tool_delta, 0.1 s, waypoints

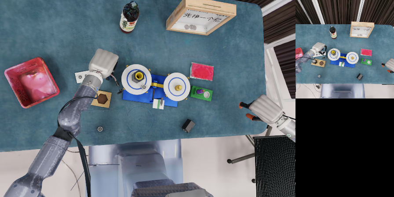R 621 743 -9, -18 97 -18, -71 0 70, 35, tips -14 95 125, -27 130 139, -29 76 89, -43 78 74, -58 79 61. L 65 812 150, 46 87 -19, 37 0 93, 12, tips 4 98 113, 25 111 140, 23 80 76, 40 82 68, 57 81 60. Camera 894, 25 97 5, 97 -25 0

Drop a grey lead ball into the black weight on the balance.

R500500500500500500504t500501499i500498500 L399507461517500530488t500500500i500500500
